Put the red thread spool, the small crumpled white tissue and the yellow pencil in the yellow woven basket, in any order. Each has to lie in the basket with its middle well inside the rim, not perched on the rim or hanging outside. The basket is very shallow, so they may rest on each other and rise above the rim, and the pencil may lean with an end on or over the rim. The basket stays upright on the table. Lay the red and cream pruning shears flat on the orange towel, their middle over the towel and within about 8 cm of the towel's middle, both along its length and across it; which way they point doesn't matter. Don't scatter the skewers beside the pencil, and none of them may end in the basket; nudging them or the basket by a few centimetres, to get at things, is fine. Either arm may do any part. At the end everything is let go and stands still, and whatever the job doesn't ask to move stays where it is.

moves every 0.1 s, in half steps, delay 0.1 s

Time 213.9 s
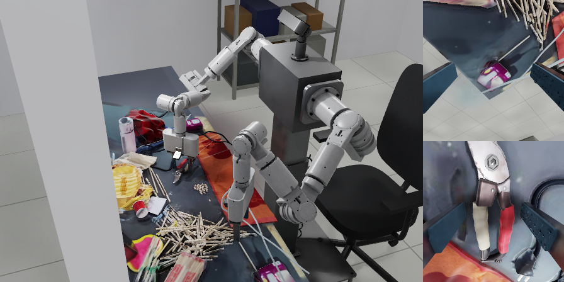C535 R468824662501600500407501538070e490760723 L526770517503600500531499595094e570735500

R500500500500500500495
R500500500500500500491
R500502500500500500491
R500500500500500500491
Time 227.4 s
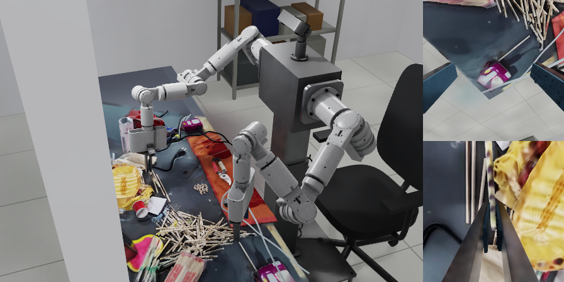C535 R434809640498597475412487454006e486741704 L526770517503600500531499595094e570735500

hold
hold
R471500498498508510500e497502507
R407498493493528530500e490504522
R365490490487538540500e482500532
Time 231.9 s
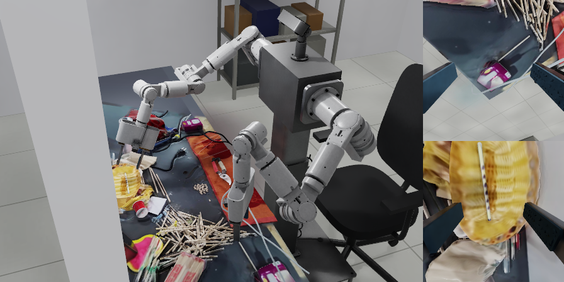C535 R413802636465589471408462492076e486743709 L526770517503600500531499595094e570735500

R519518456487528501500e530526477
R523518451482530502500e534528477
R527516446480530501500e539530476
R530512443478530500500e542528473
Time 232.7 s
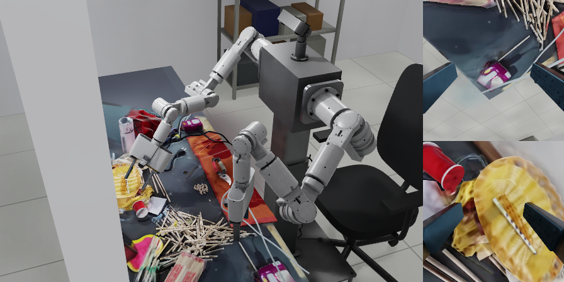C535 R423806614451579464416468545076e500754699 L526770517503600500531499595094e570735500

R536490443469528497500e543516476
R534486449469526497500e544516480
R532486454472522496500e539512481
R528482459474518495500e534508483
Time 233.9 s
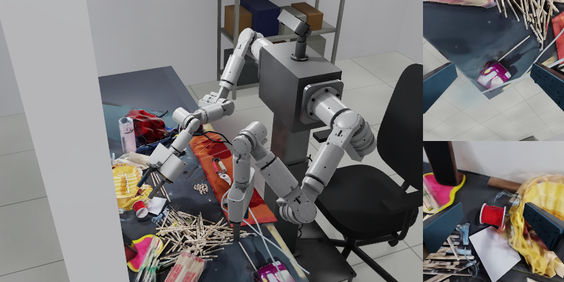C535 R435799594441565452437499578076e517760692 L526770517503600500531499595094e570735500

hold
R501512498500500500494
R499524497500500500494
R499528497
R499528497e473498515
R498524499e467496520
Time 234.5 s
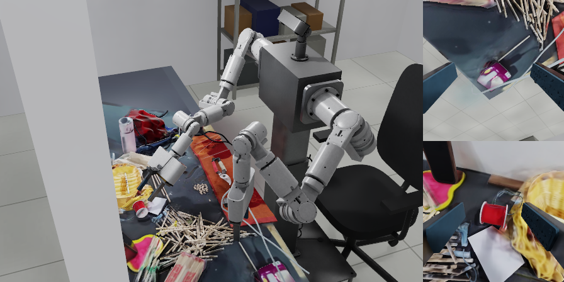C535 R436804593441565452437500577072e516760692 L526770517503600500531499595094e570735500

R494520500
R493522495
R494526493
R494526493e480486501
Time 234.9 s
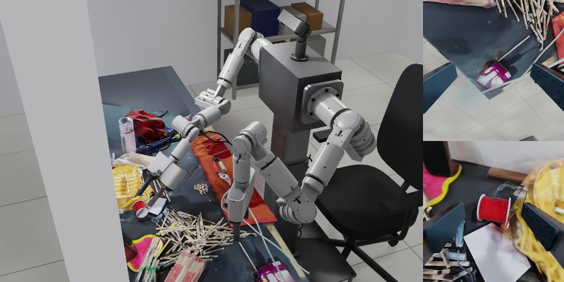C535 R434810593441565452437499578072e512758693 L526770517503600500531499595094e570735500

R496524494e478482500
R493526495
R495516496
R494510493
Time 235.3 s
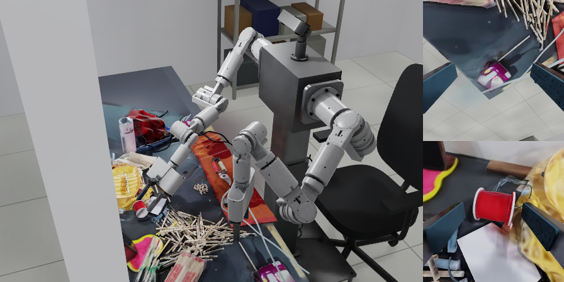C535 R433816593441565453437499578072e510755692 L526770517503600500531499595094e570735500

R489516489
R491514490
R494510493
R495504496
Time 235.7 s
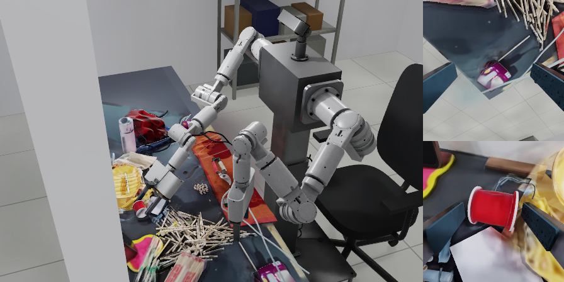C535 R431818591441565452437499578072e509750689 L526770517503600500531499595094e570735500

R497500497500500500494
R498500499500500500494e491490501
R500500500500500500489
R498498499500500500489
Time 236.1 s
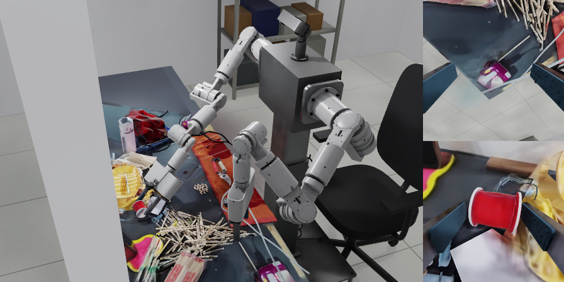C535 R431818590441565452437500578065e508748688 L526770517503600500531499595094e570735500

R500500500500500500489
R500500500500500500489
R500498500500500500489
R500500500500500500489
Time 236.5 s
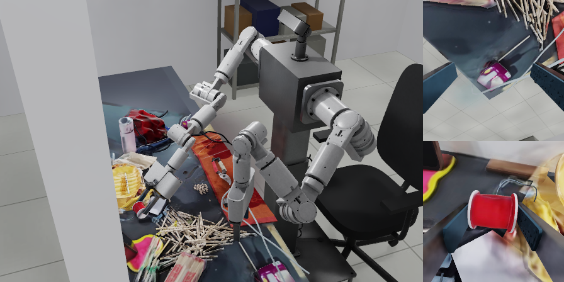C535 R431818590441565452437500578052e508748688 L526770517503600500531499595094e570735500

R500502500500500500494
R500500500500500500494
R500488500500500500494
R502476501500500500504
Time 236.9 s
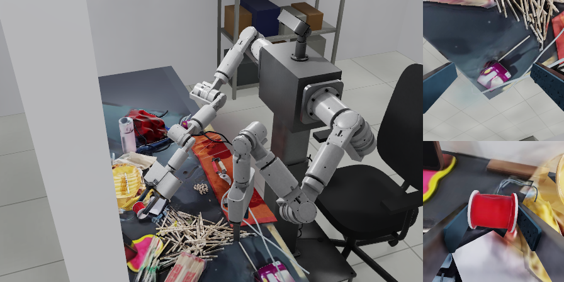C535 R431817589441564452437500578051e508748689 L526770517503600500531499595094e570735500

R504474501
R501476503
R499486502
R502484501
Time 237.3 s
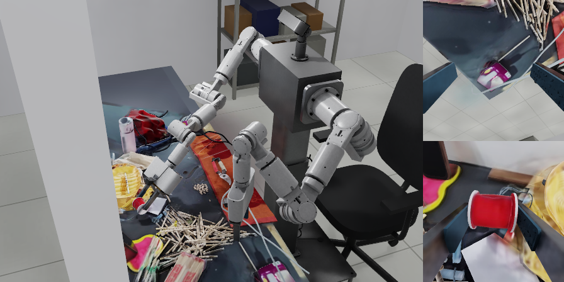C535 R431812589441564452437500578051e507750691 L526770517503600500531499595094e570735500

R502476501
R501474503e483496511
R499474502e481492512
R497472501
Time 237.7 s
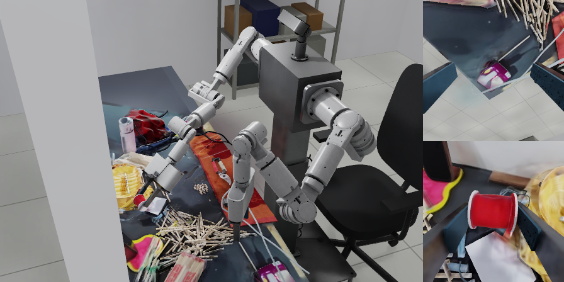C535 R432807590441565452437500578051e506751692 L526770517503600500531499595094e570735500

R500472500
R502484501
R499484502
R499476502
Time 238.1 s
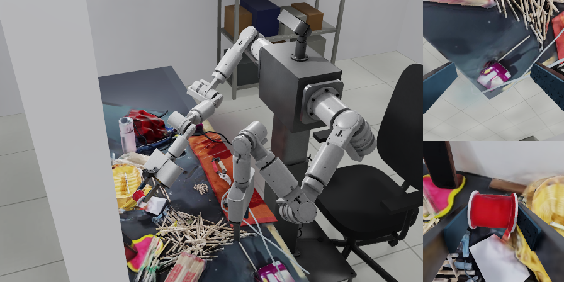C535 R432802590441565452437501578051e504750693 L526770517503600500531499595094e570735500

R502472501
R502476501e483488506
R500488500e483488506
R498496499
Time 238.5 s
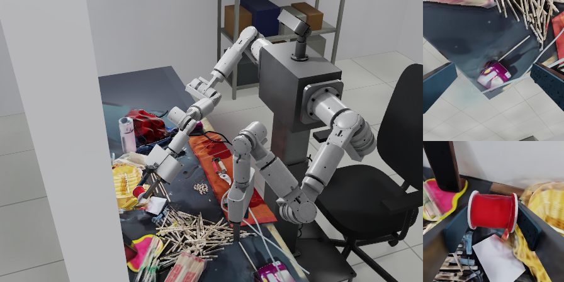C535 R433797590441564452437500577051e502749694 L526770517503600500531499595094e570735500

hold
hold
R445512556503514497500e473494522
R347522665508540490500e425478564
R333516690508544490500e420472572
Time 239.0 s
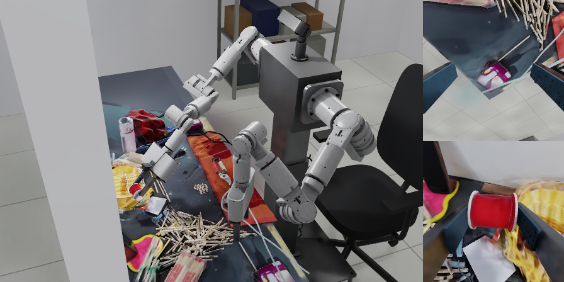C535 R423799600439567458444500583051e498747697 L526770517503600500531499595094e570735500

R417502595503522497500e460486538
R486496514
R501500498
hold
